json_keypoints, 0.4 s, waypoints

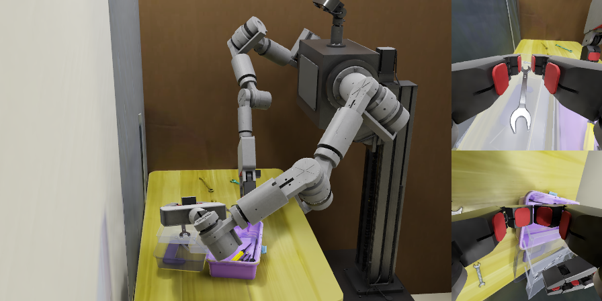R 317 182 61, 3 55 -84, 5 83 55, 0. L 539 193 137, 11 -92 -37, -99 -9 -5, 47. Camera 566 1773 911, -10 -93 -34, -99 11 0
{"right": {"points": [313.3, 116.0, 161.3, 316.6, 173.5, 55.5, 317.5, 190.2, 66.5]}, "left": {"points": [526.0, 304.3, 181.4, 505.3, 190.3, 135.5, 572.1, 196.6, 139.0]}}

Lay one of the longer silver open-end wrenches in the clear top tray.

{"right": {"points": [312.7, 115.9, 160.2, 316.1, 173.2, 54.4, 317.0, 189.9, 65.3]}, "left": {"points": [517.4, 305.0, 205.9, 482.5, 190.0, 159.2, 576.1, 198.5, 163.3]}}
